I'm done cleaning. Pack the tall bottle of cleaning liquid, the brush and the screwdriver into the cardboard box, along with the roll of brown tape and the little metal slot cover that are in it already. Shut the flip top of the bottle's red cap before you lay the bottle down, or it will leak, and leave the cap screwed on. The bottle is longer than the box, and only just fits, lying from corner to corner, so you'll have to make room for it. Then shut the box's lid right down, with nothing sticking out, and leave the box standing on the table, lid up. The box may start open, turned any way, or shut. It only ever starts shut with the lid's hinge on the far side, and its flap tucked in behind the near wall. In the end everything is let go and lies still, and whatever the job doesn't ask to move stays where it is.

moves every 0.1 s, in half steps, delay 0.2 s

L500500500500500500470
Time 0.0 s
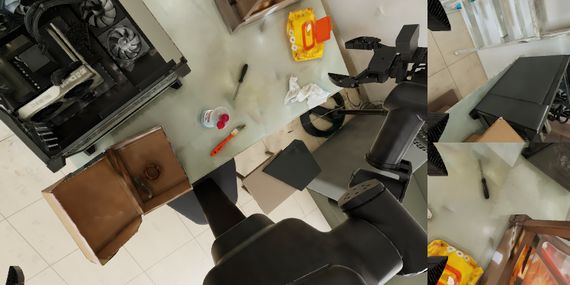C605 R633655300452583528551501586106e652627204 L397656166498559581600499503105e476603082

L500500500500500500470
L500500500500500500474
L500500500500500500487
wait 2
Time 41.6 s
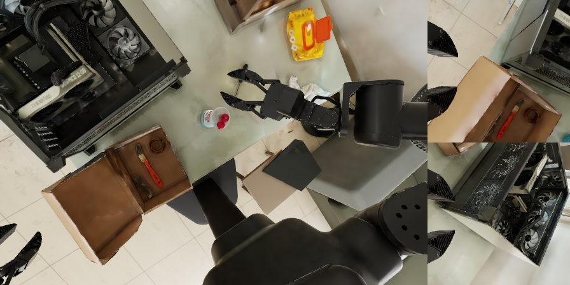C605 R542643280433563540540485590042e663572243 L425640189514596526588500452042e444570097

R519546611480552504500e472546539
R530560615473560504500e469556538
R544574611468566502500e468564534
R559594597462572500500e467576525
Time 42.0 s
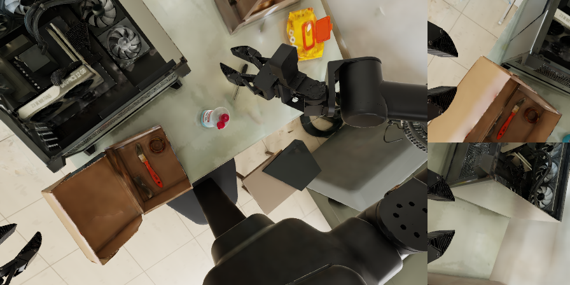C605 R548653302451570552572500569042e658581249 L425640189514596526588500452042e444570097

R573612572456574498500e468584515
R584624540451574495500e469584505
R587628509446572493500e470582496
R585626479444568492500e472578489
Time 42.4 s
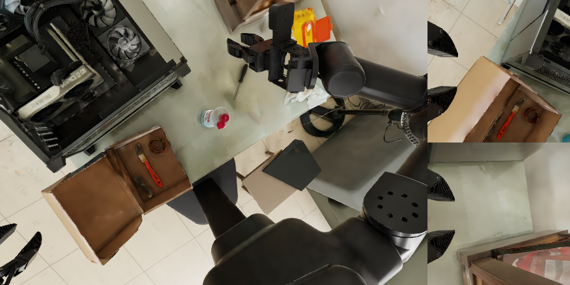C605 R564676313480587544597512521042e652596252 L425640189514596526588500452042e444570097

R581616457446562493500e478570482
R570600441449554494500e482560477
R558582437456544494500e487550477
R541558446466532495500e489538482
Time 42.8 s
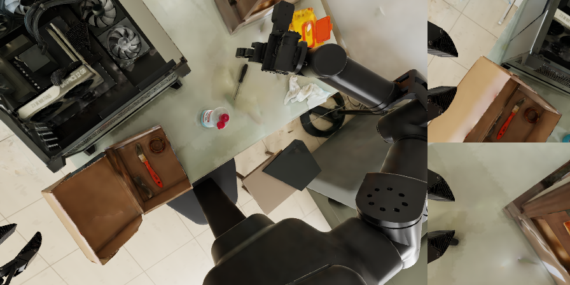C605 R579697304498599513597505476042e648608249 L425640189514596526588500452042e444570097

R524534466478518497500e493524489
R508514488492508499500e496510494
R501504498
hold
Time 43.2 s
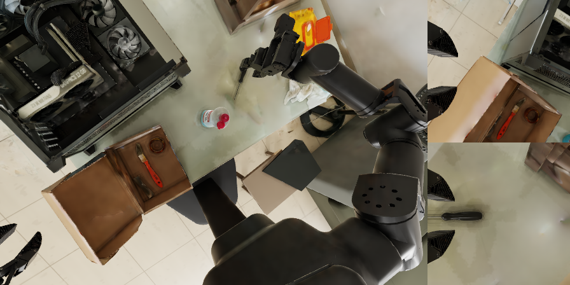C605 R583703298500600500594500465042e646613247 L425640189514596526588500452042e444570097

hold
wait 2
R497528503e490512499
R497578503e472534497
R499590496e468538496
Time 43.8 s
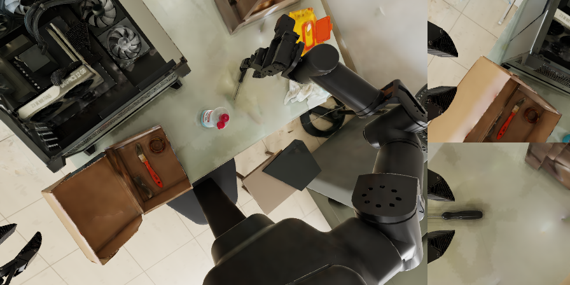C605 R583705299500600501593500464042e645614247 L425640189514596526588500452042e444570097

R502552492e482522496
R503512499
hold
hold
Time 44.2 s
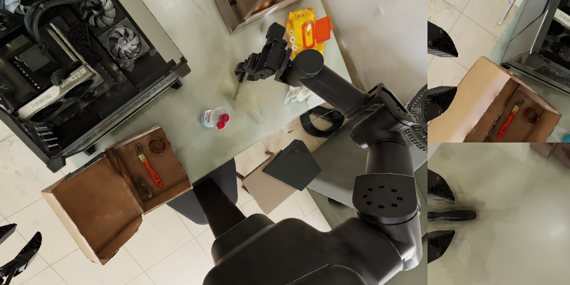C605 R583716298500600500593500464042e642619246 L425640189514596526588500452042e444570097

hold
R500502500
R500506500
R500508500
R498508499
R498508499
